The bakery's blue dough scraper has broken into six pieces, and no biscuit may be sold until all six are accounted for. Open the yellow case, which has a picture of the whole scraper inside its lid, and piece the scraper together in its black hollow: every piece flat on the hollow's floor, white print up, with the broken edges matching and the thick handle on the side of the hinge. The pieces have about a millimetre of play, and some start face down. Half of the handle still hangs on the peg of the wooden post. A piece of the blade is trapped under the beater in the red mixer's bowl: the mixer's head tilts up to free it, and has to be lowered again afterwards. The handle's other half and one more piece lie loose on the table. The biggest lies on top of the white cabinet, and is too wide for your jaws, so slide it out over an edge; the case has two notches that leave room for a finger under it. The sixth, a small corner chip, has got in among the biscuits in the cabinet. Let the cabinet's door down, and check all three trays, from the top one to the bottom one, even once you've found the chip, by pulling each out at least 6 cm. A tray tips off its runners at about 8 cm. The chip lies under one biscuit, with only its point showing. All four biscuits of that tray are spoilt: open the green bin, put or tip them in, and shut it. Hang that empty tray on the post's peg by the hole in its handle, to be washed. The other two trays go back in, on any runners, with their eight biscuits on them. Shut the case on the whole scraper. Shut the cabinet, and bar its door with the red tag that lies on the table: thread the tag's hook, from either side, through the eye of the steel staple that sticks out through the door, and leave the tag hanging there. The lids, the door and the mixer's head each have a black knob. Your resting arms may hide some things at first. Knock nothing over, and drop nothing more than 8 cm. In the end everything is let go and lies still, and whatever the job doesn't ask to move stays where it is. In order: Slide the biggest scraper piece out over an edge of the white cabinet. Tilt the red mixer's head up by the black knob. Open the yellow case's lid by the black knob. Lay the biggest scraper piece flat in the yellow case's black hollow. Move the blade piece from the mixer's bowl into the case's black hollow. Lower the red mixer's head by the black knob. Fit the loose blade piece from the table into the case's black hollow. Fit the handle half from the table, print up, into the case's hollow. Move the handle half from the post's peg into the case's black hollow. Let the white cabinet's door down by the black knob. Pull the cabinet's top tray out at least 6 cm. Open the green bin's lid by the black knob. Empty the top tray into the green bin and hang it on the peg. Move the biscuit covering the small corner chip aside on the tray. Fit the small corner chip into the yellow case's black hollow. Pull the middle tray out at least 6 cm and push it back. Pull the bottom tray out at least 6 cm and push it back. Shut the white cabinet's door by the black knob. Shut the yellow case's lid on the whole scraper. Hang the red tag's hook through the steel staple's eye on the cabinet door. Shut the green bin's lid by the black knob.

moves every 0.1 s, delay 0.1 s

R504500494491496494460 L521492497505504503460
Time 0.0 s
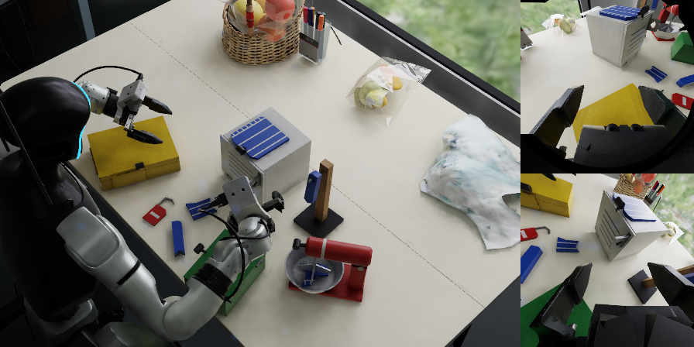C549 R500772465502549587589459520082e470757393 L452776522590539481479503402082e380762498

R508500488481492487460 L541485494509507506460
R512500483474490483471 L553484492512509510460
R512502482473490483490 L551490492512508513460
R512503481473490484500 L551492493512508514464
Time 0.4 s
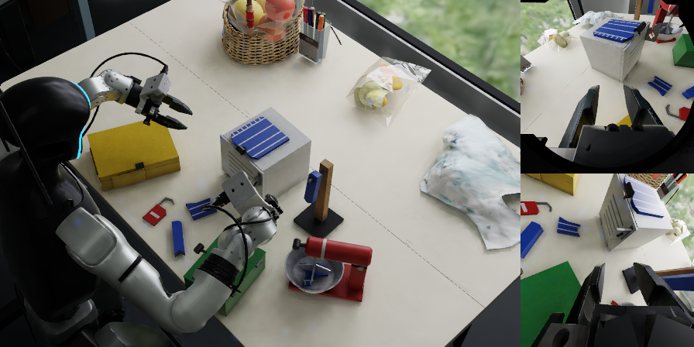C549 R503771461503568573577452541039e474750394 L470767519586546477467515407019e393756504

R513503481473490483500 L551492493511508513482
R513502480473490483500 L551492494512508513500
R514502479472490482500 L552491496513508513500
R514501479472490482500 L531497500509504510500
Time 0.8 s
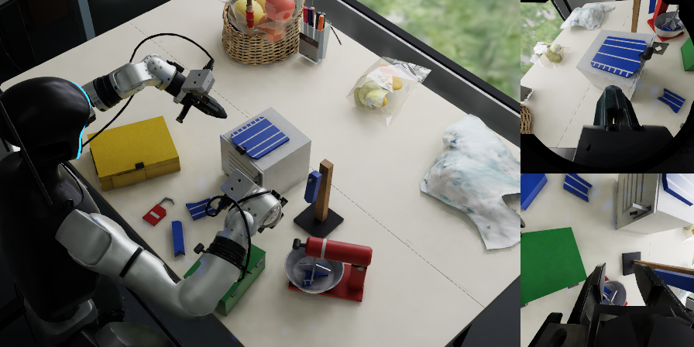C549 R507771455511587549560455566039e478742396 L491760514576559475453524415000e412746506

R515501479472490482500 L509505506505500506500
R516500479472490482500 L498506506502499503500
R517499478472491482500e505479505 L501499502
R517498478473491481500e504478504 L501498501
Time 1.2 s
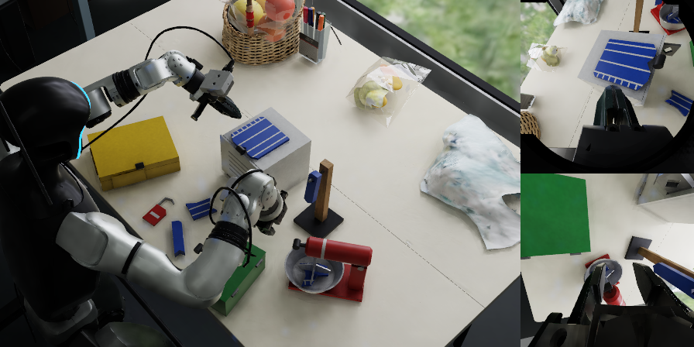C549 R511770449526594522539469587039e481737399 L493762516573565477452523415000e419741504

R515500477472491482500 L502495499
R513501479472489483500 L502496499
R515497480473489482500 L501497499
R510497488482493487500
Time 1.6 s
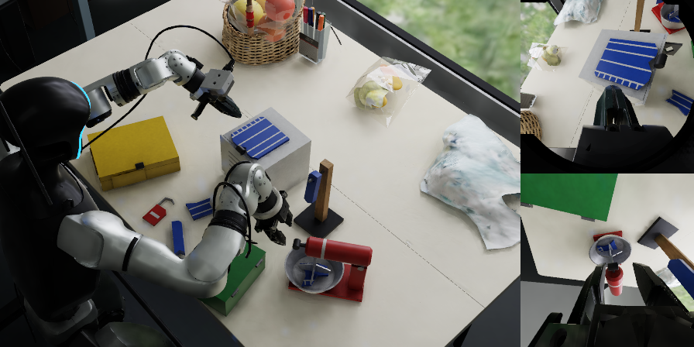C549 R516770440544590495523494597039e482732400 L493761516573565477452524416000e419741504

R506497495492497493500e501494502
R503497500499500497500e501494501
R502497500
R502498500
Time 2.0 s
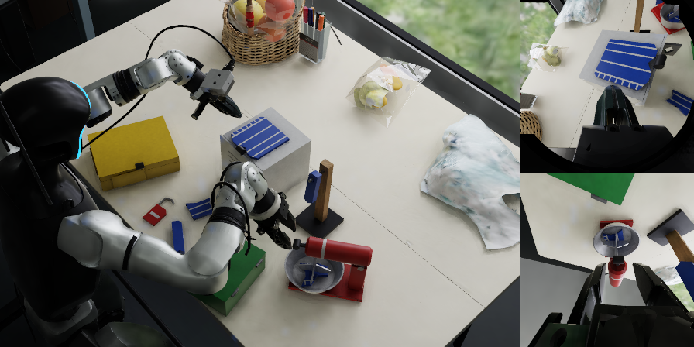C549 R517770439549586490519500598039e482731401 L493761515573565477452524416000e419741504

R503496500
R503496500
R501498500
hold
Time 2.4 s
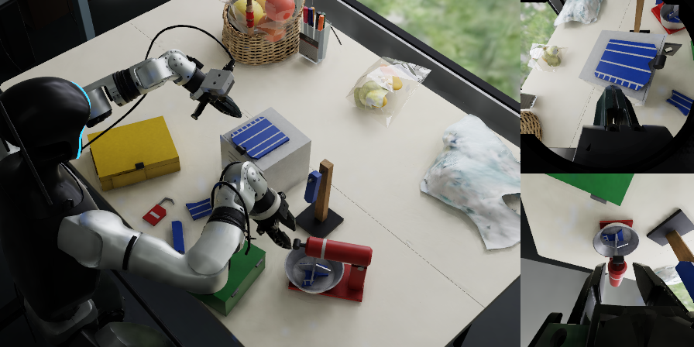C549 R518770439550586490519500598039e482730401 L493761515573565477452525416000e419741504

hold
hold
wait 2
R505509499499500501500 L499506500501500505500
R510517498 L498512499502500510500
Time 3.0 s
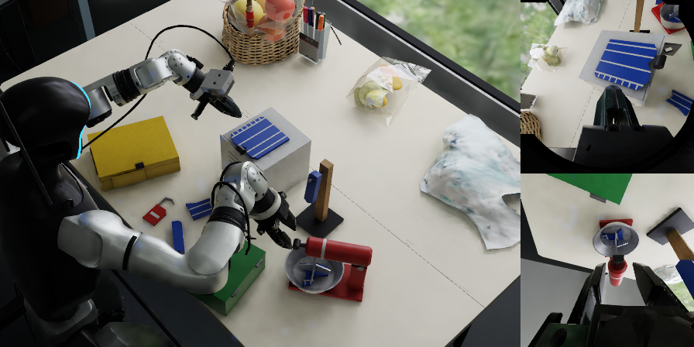C549 R518770440550586491519499598039e482731401 L493761515572565477451524416000e420740503

R509517497 L497517500503499514500
R504511497 L496520500503499515500
R501505499 L500515497502499510500
R500504499e501493501 L504509493500499505500
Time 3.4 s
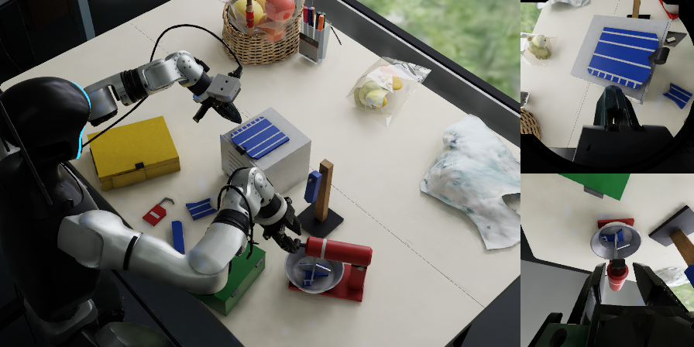C549 R520773439549587491520499598039e482731401 L493766514562576479448520417000e424738501

R500504499e501492502 L508504490
R498505498 L510502489
R497506498498500502469 L510502489
R499502499499500501469 L510502489
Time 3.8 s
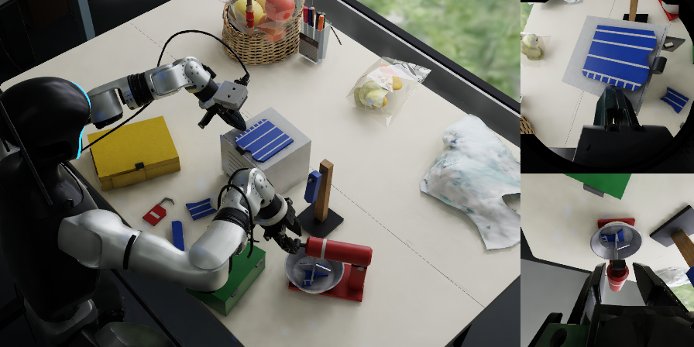C549 R521774439549586490520500598026e482730402 L497766510561576479447519417000e427737499

R500500500500500500483 L510502489
R500500501500500500491 L510502489
R501490500499500497491 L510502489
R503479499498500493491e499485499 L511502489
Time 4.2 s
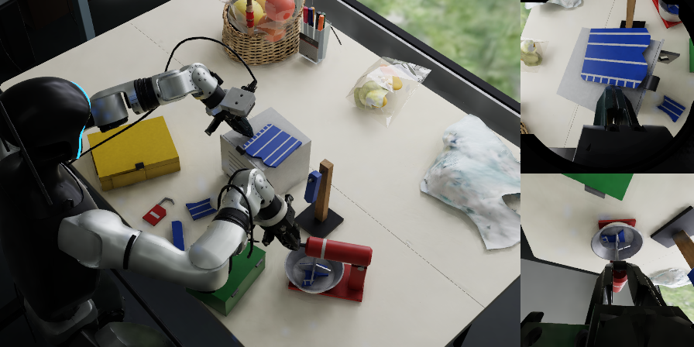C549 R521774439549586490520500598018e482728402 L501766505561576478447519417000e430736495

R509465498498500489490e499480499 L510502490
R513461496497500487490 L510502490
R519463494497500487490 L506501494
R525461494497500485490 L503501499
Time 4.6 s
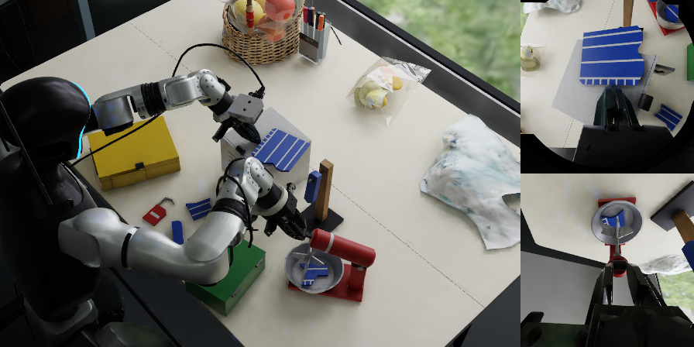C549 R524762438560579487520501598018e482723402 L504766500561577479447519417000e433734492

R531463494497500485490 L500502501
R536465492497501484490
R539471490498501488490
R541476490498500491490 L500502502
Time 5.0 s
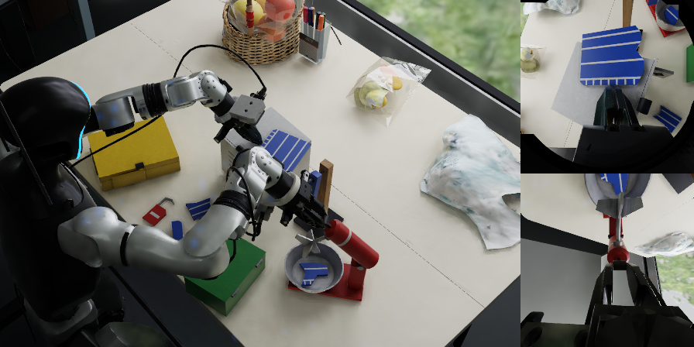C549 R535750436572568485520501598018e482720403 L504766500561577479448519417000e434734491

R539484491499500495490 L500502501
R536490491 L499502501
R531495492
R528498492
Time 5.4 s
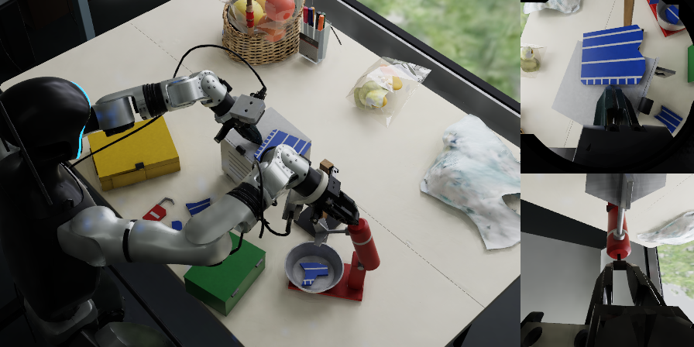C549 R548746433575564485520501598018e483719408 L504766501561577479448519417000e434734491

R519500494
R511500496
R504500498
R502500499
